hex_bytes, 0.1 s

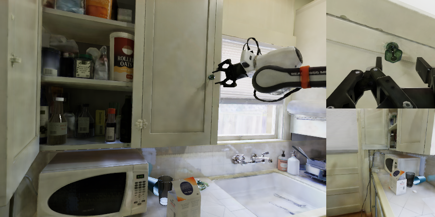R 272 -159 839, -61 12 78, 31 94 10, 56. Camera 551, 0 2 100, 100 -4 0

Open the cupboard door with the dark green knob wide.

8027FE8228008008005CE
